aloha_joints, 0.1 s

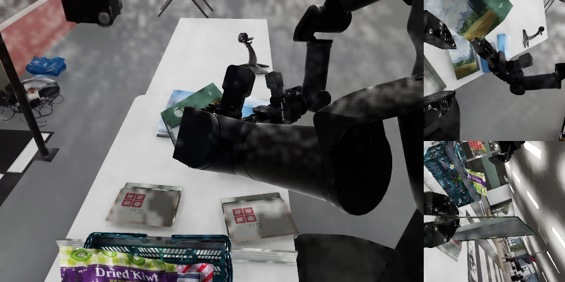R joints 138 -133 -57 -76 -86 -77 8, 405 -175 166, 80 60 3, 58 -75 -32, 2. L joints 85 138 62 -94 55 -6 -52, 377 3 278, -33 -73 -60, -91 42 0, 69. Camera 443 616 764, 2 -78 -63, -100 -3 0
[1.482, 2.402, 1.082, -1.641, 0.967, -0.111, -0.901, 0.69, 2.416, -2.319, -0.993, -1.331, -1.496, -1.352, 0.137, 0.02]

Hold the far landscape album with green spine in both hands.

[1.482, 2.402, 1.082, -1.641, 0.967, -0.111, -0.901, 0.69, 2.542, -2.304, -1.046, -1.143, -1.497, -1.445, 0.438, 0.00]
